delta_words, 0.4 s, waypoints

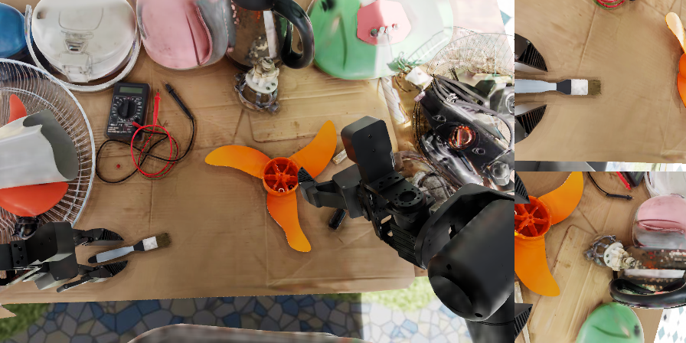R 112 702 240, -34 71 62, 87 -1 49, 94. L -254 826 96, 61 77 17, 28 -1 -96, 36. Camera 841, 0 96 29, 100 0 0

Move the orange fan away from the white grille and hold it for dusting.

R right 0 tipaway 0 L up 13 away 2 open 18
